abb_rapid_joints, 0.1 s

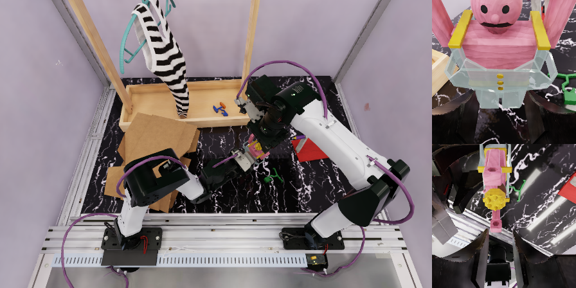R joints 36 91 97 -83 3 -2, 233 -141 229, 21 10 -97, 60 -80 4, 30. L joints -60 118 41 75 -8 15, 281 -107 92, 61 -79 -3, -77 -58 -26, 54. Camera -118 7 853, 51 2 -86, 0 -100 -2
T_ROB_R: MoveAbsJ [36.2,91.4,96.9,-82.7,2.6,-2.1], vmax, fine, tool0;
T_ROB_R: g_MoveTo 29.5;
T_ROB_L: MoveAbsJ [-60.2,117.7,40.6,75.3,-7.6,14.9], vmax, fine, tool0;
T_ROB_L: g_MoveTo 54.4;

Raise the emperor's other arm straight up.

T_ROB_R: MoveAbsJ [36.2,83.1,86.2,-72.0,2.8,-2.0], vmax, fine, tool0;
T_ROB_R: g_MoveTo 36.4;
T_ROB_L: MoveAbsJ [-55.8,116.9,39.9,75.3,-3.0,6.6], vmax, fine, tool0;
T_ROB_L: g_MoveTo 13.9;
